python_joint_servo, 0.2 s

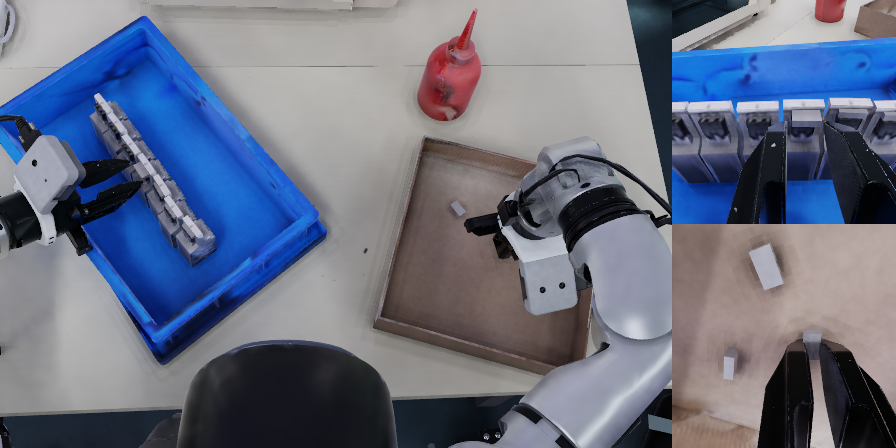R joints -90 -64 94 26 -81 -72 -7, 281 -244 15, 0 0 -100, -22 97 -1, 8. L joints -19 44 6 6 -24 18 -62, 332 156 83, 54 -77 -34, -82 -57 -1, 21. Camera -1 0 861, 34 -6 -94, -1 -100 6
right.servo_j([-1.571, -1.112, 1.639, 0.452, -1.416, -1.258, -0.127])
right.gripper.move(0.008)
left.servo_j([-0.340, 0.768, 0.109, 0.113, -0.419, 0.311, -1.077])
left.gripper.move(0.021)

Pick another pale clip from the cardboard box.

right.gripper.move(0.000)
left.servo_j([-0.331, 0.777, 0.119, 0.120, -0.422, 0.303, -1.092])
